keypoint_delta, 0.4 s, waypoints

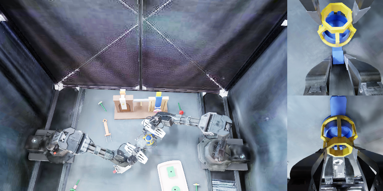R 41 1208 309, -21 94 -27, 80 1 -61, 43. L 4 1250 259, 40 74 53, 80 0 -60, 19. Camera 1267, 1 90 44, 100 -1 0

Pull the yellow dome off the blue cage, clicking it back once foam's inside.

R497477500531500478462500530 L500502500483500512514500489
